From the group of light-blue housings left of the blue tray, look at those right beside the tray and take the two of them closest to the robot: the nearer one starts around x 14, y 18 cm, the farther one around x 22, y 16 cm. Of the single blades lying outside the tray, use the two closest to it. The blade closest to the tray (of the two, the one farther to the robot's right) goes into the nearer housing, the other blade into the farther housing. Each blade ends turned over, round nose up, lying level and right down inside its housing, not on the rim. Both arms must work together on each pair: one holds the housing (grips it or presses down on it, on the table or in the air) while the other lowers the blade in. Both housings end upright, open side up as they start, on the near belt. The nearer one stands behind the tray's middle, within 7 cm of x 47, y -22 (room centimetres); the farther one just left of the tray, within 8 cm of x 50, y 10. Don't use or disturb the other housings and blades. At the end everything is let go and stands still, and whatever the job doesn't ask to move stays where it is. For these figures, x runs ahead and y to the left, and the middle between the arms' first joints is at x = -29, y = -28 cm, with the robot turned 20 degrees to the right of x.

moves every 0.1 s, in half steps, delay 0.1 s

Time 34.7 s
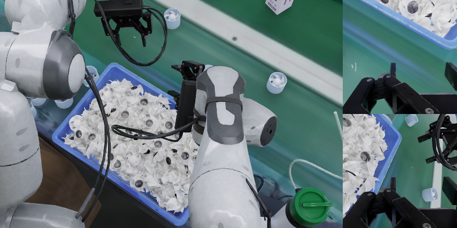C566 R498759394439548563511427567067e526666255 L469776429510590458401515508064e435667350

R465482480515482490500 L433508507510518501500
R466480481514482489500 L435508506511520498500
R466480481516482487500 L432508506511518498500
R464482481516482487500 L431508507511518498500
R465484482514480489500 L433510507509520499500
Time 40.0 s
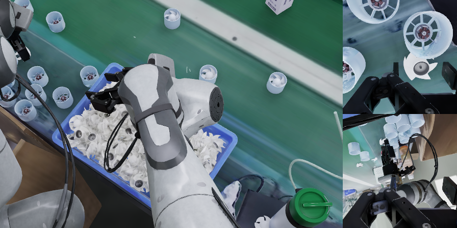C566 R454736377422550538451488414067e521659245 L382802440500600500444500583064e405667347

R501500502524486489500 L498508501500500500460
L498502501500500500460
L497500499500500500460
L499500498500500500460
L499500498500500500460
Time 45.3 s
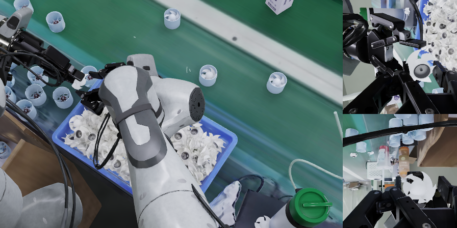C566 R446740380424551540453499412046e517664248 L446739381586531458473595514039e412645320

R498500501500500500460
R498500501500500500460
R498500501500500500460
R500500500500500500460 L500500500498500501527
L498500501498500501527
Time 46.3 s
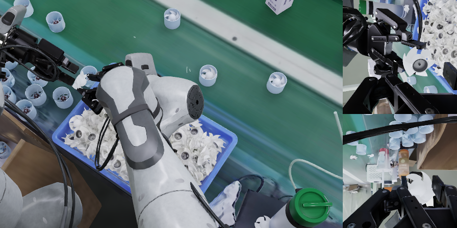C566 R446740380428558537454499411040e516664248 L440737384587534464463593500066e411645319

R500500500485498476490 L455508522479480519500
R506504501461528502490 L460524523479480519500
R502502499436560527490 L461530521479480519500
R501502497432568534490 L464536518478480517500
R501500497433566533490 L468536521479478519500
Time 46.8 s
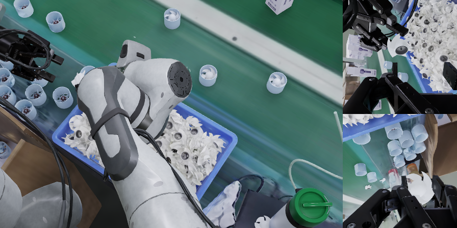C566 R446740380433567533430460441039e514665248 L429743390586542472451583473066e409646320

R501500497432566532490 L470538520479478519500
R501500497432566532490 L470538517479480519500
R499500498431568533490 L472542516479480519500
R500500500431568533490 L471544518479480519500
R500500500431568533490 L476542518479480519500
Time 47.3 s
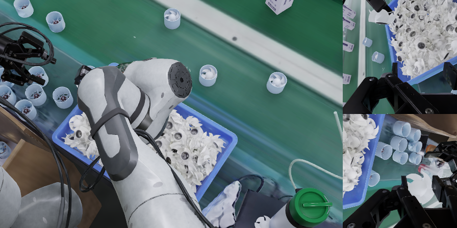C566 R446740380433567533439426527039e514665248 L422754395583552480446565447066e407648322

R500498500431568533490 L476544515479480519500
R499498498431568533490 L480546513479480519500
R499500498431568533490 L482546512479480519500
R500500500431568533490 L484548513479480519500
R500500500431568533490 L486548511479480519500
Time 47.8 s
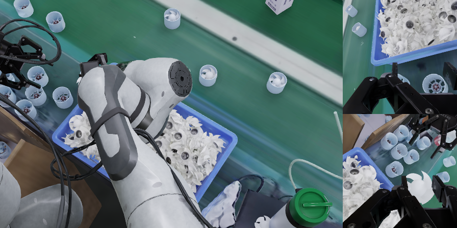C566 R446741380433567533501457590039e513666248 L416766398577561483449543425066e407650326

R500498500431568533490 L488550508479480519500
R499498498431570533490 L490550507480480520500
R497500499461538518490 L493552507480478520500
R498500501492508503490 L494548506479480519500
L497530502488488510500
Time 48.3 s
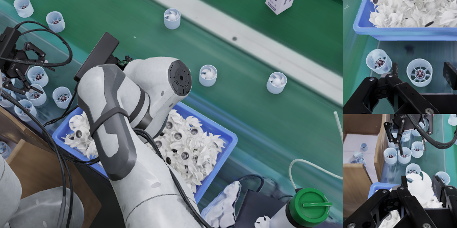C566 R446740380433567532545502589039e513666248 L414779400569571484460518410066e407652330

L497522502489492509500
L495522503489488509500
L499528503490490511500
L500518500494494506500
L500510500496496505500
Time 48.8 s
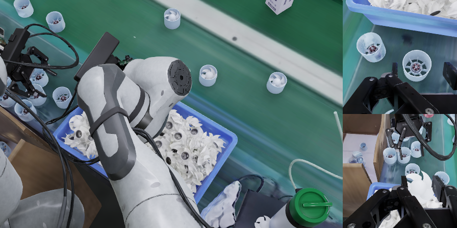C566 R446740380434567533545502589039e513666248 L414785401565574483466508406066e408653333

L497510499494494506500
L502514499493494507500
L503516498493494507500
L502514499494494506500
L499512498496494505500
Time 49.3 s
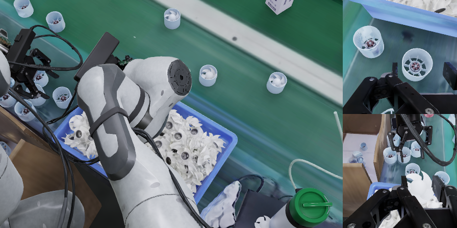C566 R446740380434567532545502589039e513666248 L415788401563576482471501404066e409654334

L499506498
hold
hold
hold
L506522498
L512538497
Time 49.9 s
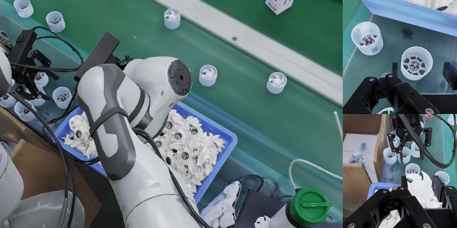C566 R446740380434567532545502589039e513666248 L415790400562576482472500404066e409655335

L512540497
L508528502
L506518501
L507522500
L509522499
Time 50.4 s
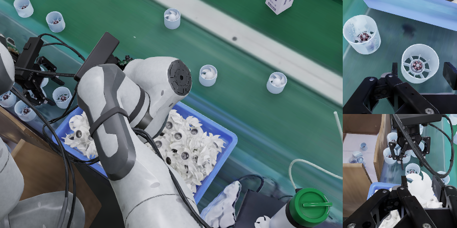C566 R446740380434567532545502589039e513666248 L418798400562576482472500404066e409657338

L507514500
L503508501
L503510501
L504512500
L504514500
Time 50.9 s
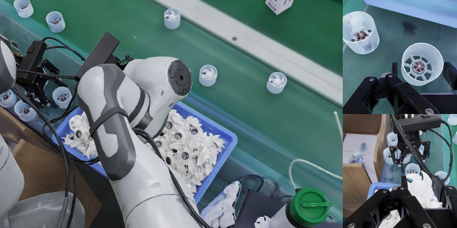C566 R446740380433567532545502589039e513666248 L419801399562576482472500404066e409658340

L503508501500500500460
L503506501500500500460
L501502502500500500460
L501502502500500500460
L501502502500500500460
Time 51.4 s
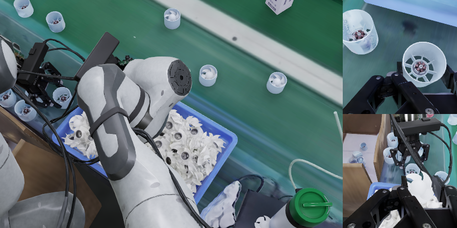C566 R446740380433567532545502589039e513666248 L419802399562576482472500404055e409659340

L501502502500500500460
L501492502
L499482503
L503442498500506500490
L505406492500510500490
L515394479498510501490
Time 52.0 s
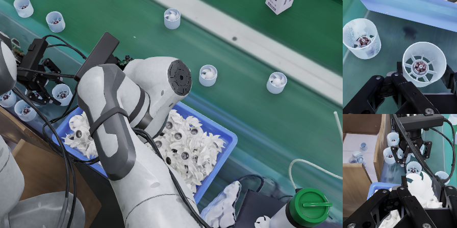C566 R446740380433567532545502589039e513666248 L420792400561576480469500405054e411655335

L525406469498508501490
L537422462498510501490
L542420461500510500490
L547424455500508500490
L551430453498508501490
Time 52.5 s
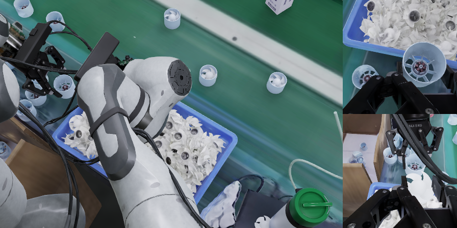C566 R446740380433567532545502589039e513666248 L430769392560576475461501408054e418644319

L552438455499508503490
L548442460499508503490
L525470472
L504492488
L494506499
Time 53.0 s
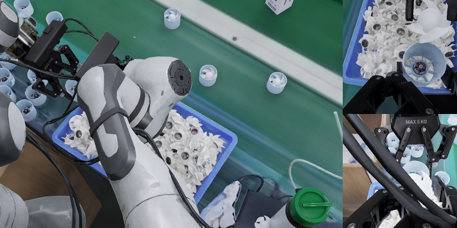C566 R446740380433567532545502589039e513666248 L439758384557577472456500410054e423639305

hold
hold
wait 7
R478502510
R463506519501500497490
R457508525
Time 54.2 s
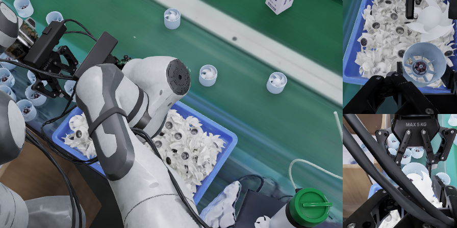C566 R442740381433567532545501589039e512668249 L439759384557577472456499410054e423640306

R471516521
R483514514502502499490
R488514510
R491514508
R494514506
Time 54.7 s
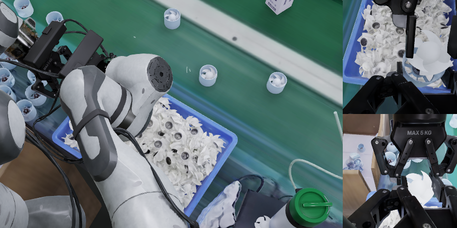C566 R437744384435568533545500589039e509673252 L439759384557577472456499410054e423640306

R499514506
R498514504
R498514504
R499512503
R500506504
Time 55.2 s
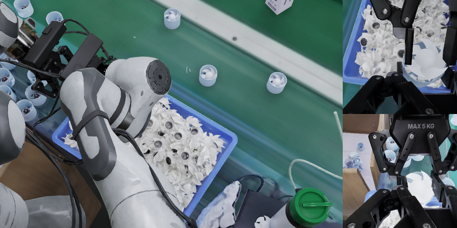C566 R437747384435568533546500589039e508675252 L439759384557577472456499410054e423640306

R499502503
R498502504
R498502504
R499502503
R499500503
hold
R499500503500500500514
R501502502500500500512
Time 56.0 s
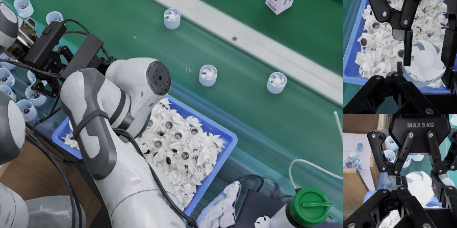C566 R437748384435568534546500589039e508675253 L439759384557577472456499410054e423640306

R500502500500500500512
R499500498500500500507
hold
hold
hold
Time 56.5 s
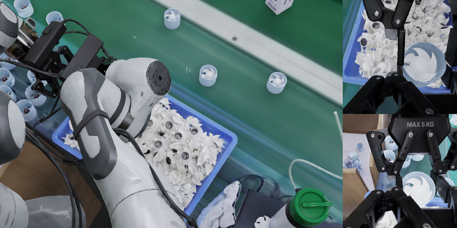C566 R437748384435568534546500589051e509674253 L439759384557577472456499410054e423640306

R513486499 L499500503
R528472496 L500502504
R547466496 L501504513
R554472496 L504510521
R557480499 L509518544
R554482499 L514524562
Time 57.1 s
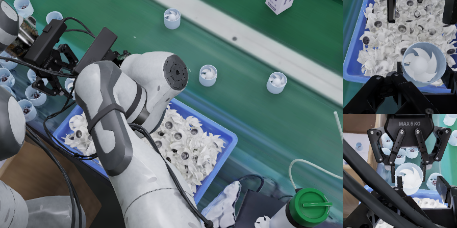C566 R448741385435568534546500589051e514669251 L439760388557577472456500410054e422641310

R556480497 L515526571
R557478499 L514526570
R555474500 L513524568
R552474500 L513524568
R549470499 L514524570
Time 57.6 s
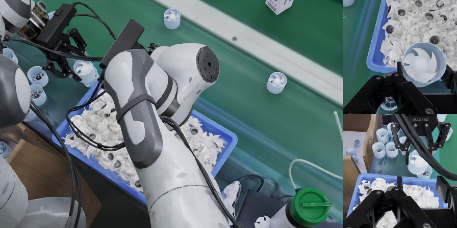C566 R463734385435568534546500589051e520663249 L442767405557577472456500410054e421647326

R549468499 L514524570
R542458499 L516526568
R538456499 L516526566
R518474498 L515528564
R504496500 L517530563
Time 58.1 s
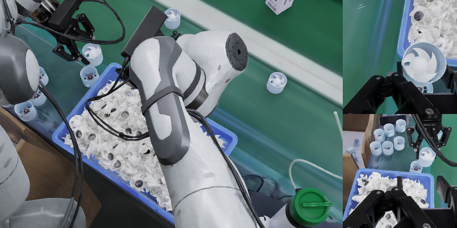C566 R473724386434568534546500589051e525659248 L446773422557577472456500410054e420657340

R497508499 L519534562
L520536561
L521538558
L520540556
L521544555
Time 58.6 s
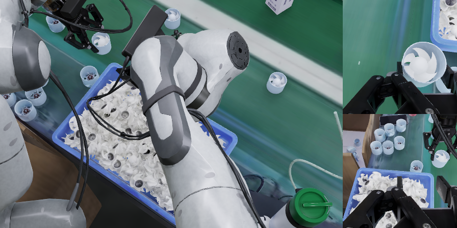C566 R473725386435568534546500589051e525659247 L450783437557577472456500410054e420670352

L520544554
L519546545
L514542533
L511536524
L505530516
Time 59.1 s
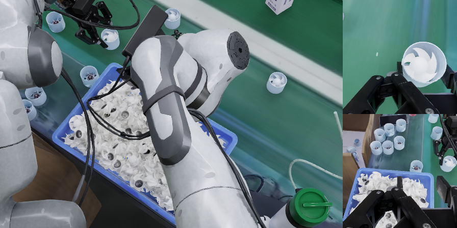C566 R473725386435568534546500589051e525659247 L454794447558577472456500410054e421683361

L504526509
L503524505
L503520505
L505518504
L504514502
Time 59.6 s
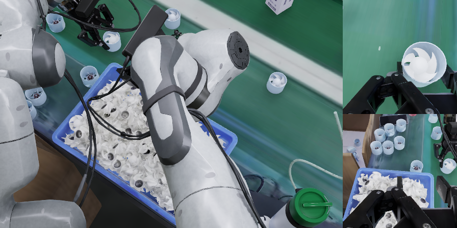C566 R473725386435568533546500589051e525659247 L454799448557577471456499410054e421687363

L504514502
L502514503
L502516503
L504512502502500499518
L504508502502500499518
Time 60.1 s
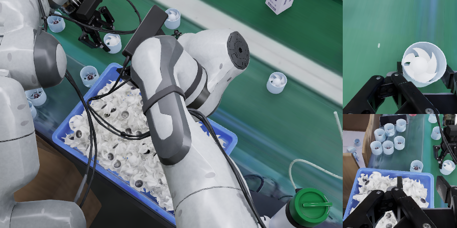C566 R473725386435568533546500589051e525659247 L454802448557577471456500410054e421689364

L504504502499500498518
L503504501499500498513
L503504501
L503504501
L503502501
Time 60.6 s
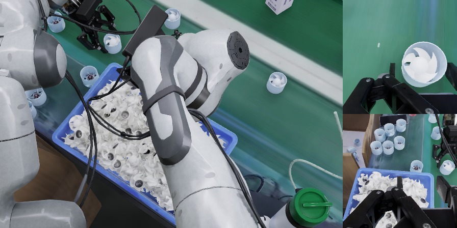C566 R473725386435568533546500589051e525659247 L454802448558576471456500410072e421689364

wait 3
L497492502
L495482503
L480438510
L468402513
L463394512
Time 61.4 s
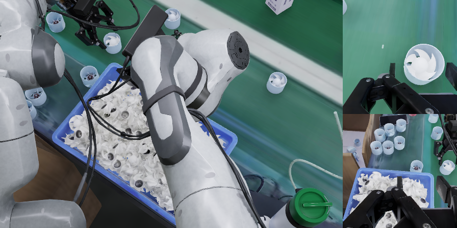C566 R473725386435568533546500589051e525659247 L451791451558576472456501410072e420687363

L469416508
L488466503
L497492499
L501506494
hold
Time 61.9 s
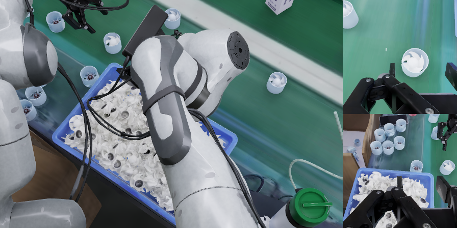C566 R473725386435568533546500589051e525659247 L447781452558576471456500410072e418683361

hold
hold
hold
hold
hold
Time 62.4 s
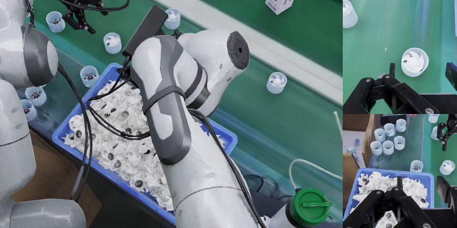C566 R473725386435568533546500589051e525659247 L447781452558576471456500410072e418683361

hold
hold
hold
hold
hold
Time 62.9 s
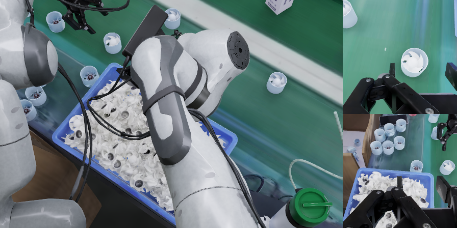C566 R473725386435568533546500589051e525659247 L447781452558576471456500410072e418683361

hold
hold
hold
hold
hold
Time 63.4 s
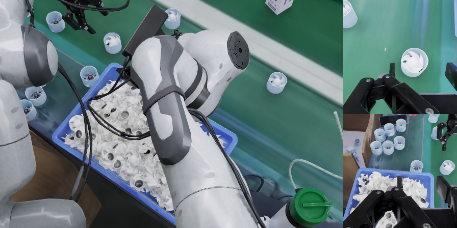C566 R473725386435568533546500589051e525659247 L447781452558576471456500410072e418683361

done
